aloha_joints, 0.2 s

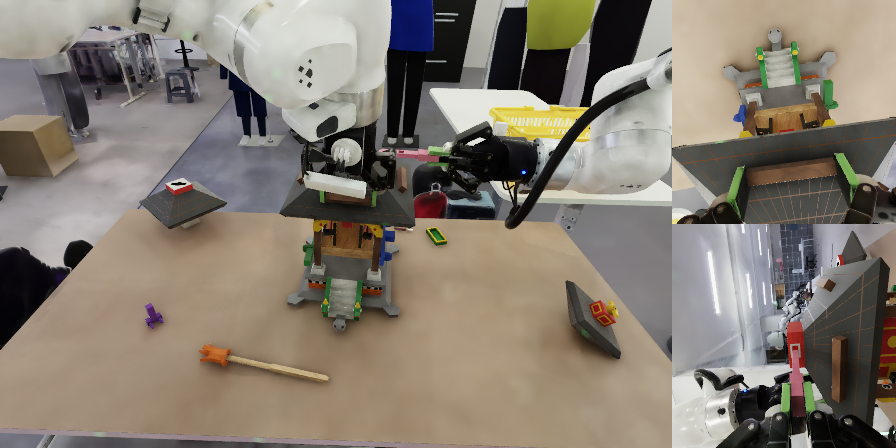R joints -2 -1 2 -132 94 94 -39, 514 -148 301, 10 100 0, 1 0 -100, 13. L joints -64 -4 17 -112 12 120 135, 434 4 254, 24 -3 -97, 10 99 0, 80. Camera -101 18 577, 82 1 -57, 3 -100 2
[-1.121, -0.067, 0.297, -1.958, 0.215, 2.089, 2.350, 0.91, -0.039, -0.022, 0.029, -2.299, 1.647, 1.646, -0.688, 0.15]

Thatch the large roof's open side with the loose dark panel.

[-1.121, -0.067, 0.297, -1.959, 0.215, 2.089, 2.350, 1.00, -0.039, -0.022, 0.029, -2.299, 1.647, 1.646, -0.688, 0.00]
